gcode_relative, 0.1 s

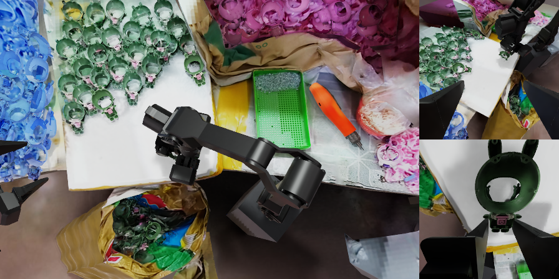R 167 -198 59, -2 -2 -100, 92 -39 -1, 30. L 143 119 290, 36 -69 -63, -88 -47 1, 86. Camera -26 -215 905, 26 -4 -96, -15 -99 0

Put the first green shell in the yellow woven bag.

T1 G91 G1 X-0.1 Y0.2 Z5.4 A0.1 B-0.1 C0.0 S0.0
